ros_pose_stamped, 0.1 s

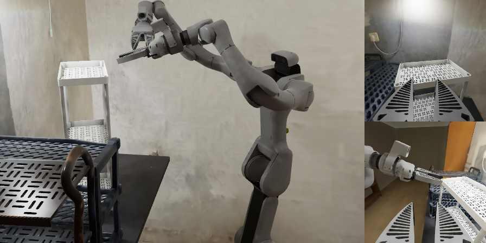R 337 -155 632, 36 85 -38, 92 -39 0, 54. L 458 -18 629, 87 -37 -31, -39 -92 0, 54. Base. Camera 896 1568 969, -37 -86 -34, -92 40 0
right_pose: {position: {x: 0.3366, y: -0.1547, z: 0.6315}, orientation: {x: -0.693, y: -0.457, z: -0.465, w: 0.307}}
right_gripper: {position: 0.0540}
left_pose: {position: {x: 0.4575, y: -0.0179, z: 0.6294}, orientation: {x: 0.793, y: -0.161, z: 0.575, w: 0.119}}
left_gripper: {position: 0.0540}
base: {forward: 0.0000, left: 0.0000, turn_left: 0.000}

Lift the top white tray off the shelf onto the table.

right_pose: {position: {x: 0.3367, y: -0.1547, z: 0.6314}, orientation: {x: -0.694, y: -0.456, z: -0.465, w: 0.307}}
right_gripper: {position: 0.0534}
left_pose: {position: {x: 0.4575, y: -0.0178, z: 0.6295}, orientation: {x: 0.793, y: -0.161, z: 0.575, w: 0.118}}
left_gripper: {position: 0.0533}
base: {forward: 0.0094, left: -0.0038, turn_left: 0.014}
